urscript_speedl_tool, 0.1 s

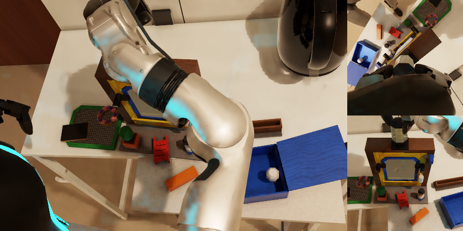R -162 438 386, 2 100 -6, -57 6 82, 40, tips -31 59 128, -29 106 123, -56 44 54. L -412 538 285, 27 94 -22, 59 1 80, 32, tips 7 66 131, 4 105 135, 43 41 59. Camera 708, -17 86 48, 98 20 0

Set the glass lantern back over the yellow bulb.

speedl(in_tool([0.001, 0.007, 0.029, -0.04, -0.04, -0.03]), a=5) # right
rq_move(255) # right
set_thumb([0.000, 0.000, 0.000]) # right
set_index([0.000, 0.000, 0.000]) # right
set_middle([0.000, 0.000, 0.000]) # right
speedl(in_tool([0.000, 0.000, 0.000, 0.00, 0.00, 0.00]), a=5) # left
rq_move(181) # left
set_thumb([0.000, 0.000, 0.000]) # left
set_index([0.000, 0.000, 0.000]) # left
set_middle([0.000, 0.000, 0.000]) # left
